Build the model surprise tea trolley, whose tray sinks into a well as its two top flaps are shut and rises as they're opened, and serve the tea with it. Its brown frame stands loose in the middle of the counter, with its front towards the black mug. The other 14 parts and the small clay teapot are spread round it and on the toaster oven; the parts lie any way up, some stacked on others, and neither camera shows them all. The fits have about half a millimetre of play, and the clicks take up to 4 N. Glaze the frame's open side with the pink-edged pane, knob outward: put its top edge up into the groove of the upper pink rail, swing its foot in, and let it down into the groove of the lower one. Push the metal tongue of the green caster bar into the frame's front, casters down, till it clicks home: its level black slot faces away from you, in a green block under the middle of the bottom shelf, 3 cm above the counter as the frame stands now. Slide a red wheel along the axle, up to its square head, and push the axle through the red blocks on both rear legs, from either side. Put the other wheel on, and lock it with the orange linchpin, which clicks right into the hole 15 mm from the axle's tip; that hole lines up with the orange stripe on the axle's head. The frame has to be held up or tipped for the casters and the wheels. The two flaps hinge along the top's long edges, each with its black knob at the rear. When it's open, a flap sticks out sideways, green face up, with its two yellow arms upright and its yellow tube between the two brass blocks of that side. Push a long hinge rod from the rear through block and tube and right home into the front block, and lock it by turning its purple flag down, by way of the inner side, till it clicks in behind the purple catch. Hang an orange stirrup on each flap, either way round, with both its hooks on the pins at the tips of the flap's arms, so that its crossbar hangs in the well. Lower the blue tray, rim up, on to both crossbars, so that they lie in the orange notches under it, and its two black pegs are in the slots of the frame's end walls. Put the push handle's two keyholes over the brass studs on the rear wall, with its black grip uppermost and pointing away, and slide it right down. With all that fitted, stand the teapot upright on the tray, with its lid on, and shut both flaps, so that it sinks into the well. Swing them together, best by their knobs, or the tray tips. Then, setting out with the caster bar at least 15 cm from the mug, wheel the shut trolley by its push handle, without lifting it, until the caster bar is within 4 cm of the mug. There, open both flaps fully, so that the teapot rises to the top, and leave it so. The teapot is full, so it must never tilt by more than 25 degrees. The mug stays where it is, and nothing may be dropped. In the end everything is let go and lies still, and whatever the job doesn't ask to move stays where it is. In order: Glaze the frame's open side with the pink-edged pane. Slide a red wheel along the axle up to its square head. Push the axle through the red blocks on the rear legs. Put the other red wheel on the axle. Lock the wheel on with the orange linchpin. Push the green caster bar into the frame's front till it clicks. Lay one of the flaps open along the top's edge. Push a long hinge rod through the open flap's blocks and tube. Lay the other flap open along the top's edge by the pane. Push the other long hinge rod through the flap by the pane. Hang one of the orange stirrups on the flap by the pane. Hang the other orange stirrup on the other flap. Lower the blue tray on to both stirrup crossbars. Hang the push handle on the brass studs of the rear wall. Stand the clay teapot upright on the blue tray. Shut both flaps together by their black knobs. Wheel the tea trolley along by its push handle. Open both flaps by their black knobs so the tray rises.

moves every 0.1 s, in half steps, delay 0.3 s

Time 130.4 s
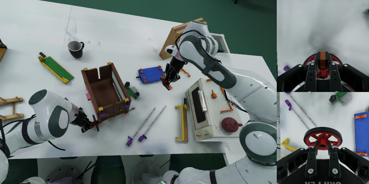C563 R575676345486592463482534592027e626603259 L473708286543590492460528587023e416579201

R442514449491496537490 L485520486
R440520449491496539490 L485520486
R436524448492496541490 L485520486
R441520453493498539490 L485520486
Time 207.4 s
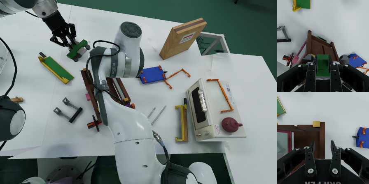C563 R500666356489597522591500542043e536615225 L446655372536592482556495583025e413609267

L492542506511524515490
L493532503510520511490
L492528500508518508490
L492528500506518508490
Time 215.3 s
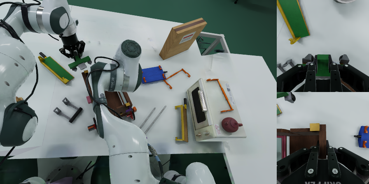C563 R501673352488594532592499539018e533617214 L445682374512598484578501562025e421609266

R456470512508474508490 L507556479
R454468512509474506490 L505546481
R456468514509476506490 L502536482
R463468518511480507490 L501522486
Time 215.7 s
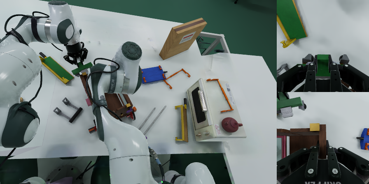C563 R498673351484594531589500546018e533616213 L447693372511598483578502562025e422609266

R465468518508480508490 L501516486
R467468519508480508490 L501514488
R464468520508480508490 L501516488
R462468520508480508490 L501518488
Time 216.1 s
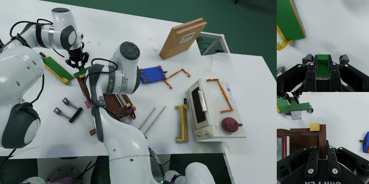C563 R495673350483594530586500551018e534616213 L448698371511598483578502562025e423609266

R462466520508480508490 L501518488
R462466520508480508490 L501518488
R468468521508482508490 L500512490
R474468523508484508490 L500506492
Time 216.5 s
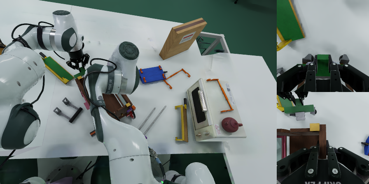C563 R493673349481594529584500555018e534615213 L449700370511598483578502562025e423609265

R478468524508488508490 L500500492
R480468524509488506490 L497498493
R480466524509488506490 L497498493
R480466524509488506490 L497500493
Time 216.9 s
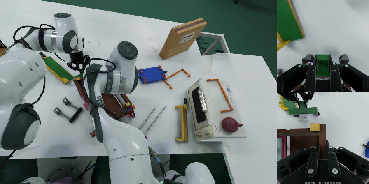C563 R491673349480594528582500557018e534615214 L449702369511598483578502562025e423609265

R486468523509490506490 L497500493
R493474519507494506490 L496502493
R499484512503496503490 L495502495
R503494505 L494502499
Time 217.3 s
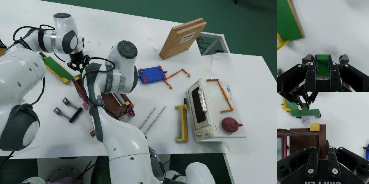C563 R488671350477593530580500560018e535615215 L450702369511598485578501562025e423607264

L494502501
R502508499 L495500503
R500508498 L497500503
R502508499 L499500504
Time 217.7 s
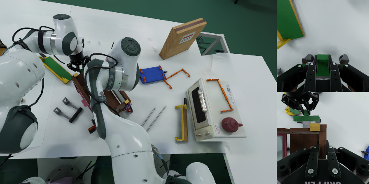C563 R488668352474592530579501562018e536613216 L449702368511598485578501562025e423606263

R502508499
R502508499
R502506499
R502506499
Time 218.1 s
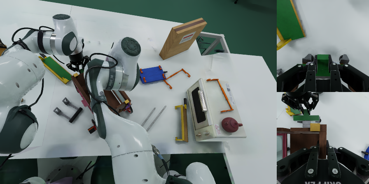C563 R488668352474592530578501562018e536613216 L449702368511598485578501562025e423606263

R504504499
R504504499
R504504499
R504502499
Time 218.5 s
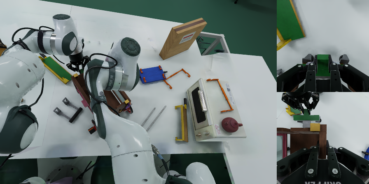C563 R488669352475592530578501562018e536613216 L449702368511598485579501562025e423606263

R504502499
hold
hold
hold
hold
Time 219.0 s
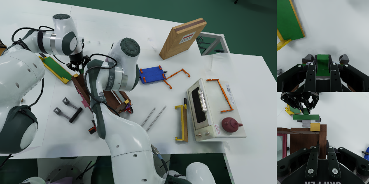C563 R488669352475592530578501562018e536614216 L449702368511598486579501562025e423606263

hold
hold
hold
hold
hold
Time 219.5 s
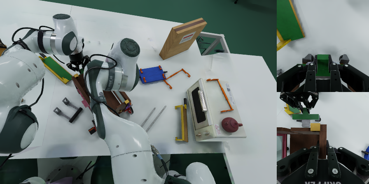C563 R488669352476592530579501562018e535614216 L449702368511598486579501562025e423606263

hold
hold
hold
L504500493498502500490
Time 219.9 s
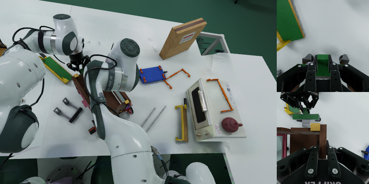C563 R489669351476592531579500562018e535614216 L449702369510598486579501562025e423606263

L509502490
L511502488
L516504485
L518506484499504498490
L517506481
L512506482
L508504485
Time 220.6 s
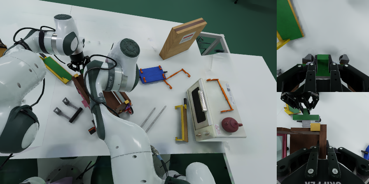C563 R489669351476592531579500561018e535614215 L450702368510598485579501561025e424606263

L507502487
L505502487
L505502489
L504498491
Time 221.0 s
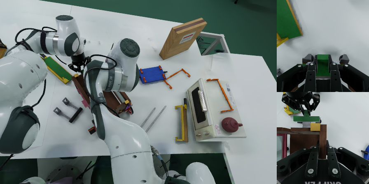C563 R489669351476592531579500561018e535614215 L451703368510598485580501560025e424607263

L503496495
L500494498
L500494500
hold
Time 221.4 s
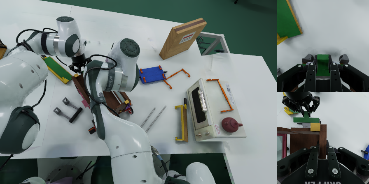C563 R489669352476592531579500561018e535614215 L452704366510598483580502560025e424606263

hold
hold
L501502502
hold
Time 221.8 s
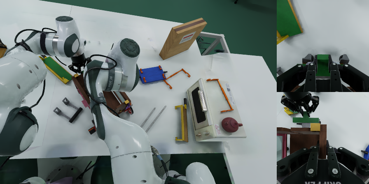C563 R489669352476592531579500561018e535614215 L452702366511598484580501560025e424605262

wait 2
L508502502
L514504503500502498490
L512504503
L509504504
L505504503
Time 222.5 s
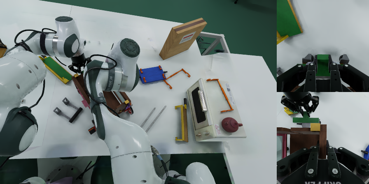C563 R489669351476592531579500561018e535614215 L452703366511598484580500560025e424605262

L503504503
L501504502
L501504502
L501504502
